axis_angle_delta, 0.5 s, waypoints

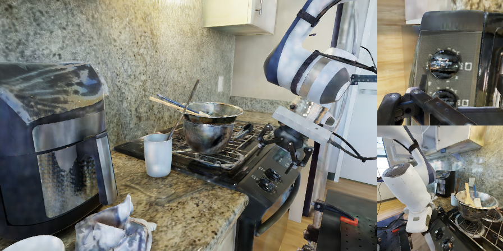R 346 -123 70, 38 6 -92, 92 0 38, 88. Camera 209 551 355, 52 -81 -25, -84 -55 2

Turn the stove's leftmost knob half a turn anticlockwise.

position: 0.0 -0.4 0.2; rotation: -0.93 -0.38 -0.02 0.8; gripper: 8.8
